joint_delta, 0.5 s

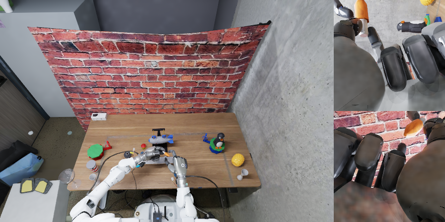R joints -89 -18 -24 -142 -63 -19 -14, 436 -49 294, 72 46 -52, -69 51 -51, 35, tips -67 -141 229, -63 -187 230, -30 -140 134, -6 -137 140, 10 -146 127. L joints 39 48 41 -103 -63 4 -24, 469 -20 277, -39 -85 35, 63 -52 -57, 10, tips -53 160 214, -54 179 215, -28 153 120, -7 157 116, 12 162 110. Camera -71 -41 1339, 65 0 -76, -2 -100 -1

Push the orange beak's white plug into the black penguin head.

R529517482531488491502502t500500500m500500500l500500500 L500500500500500500500490t500500500i500500500m500500500
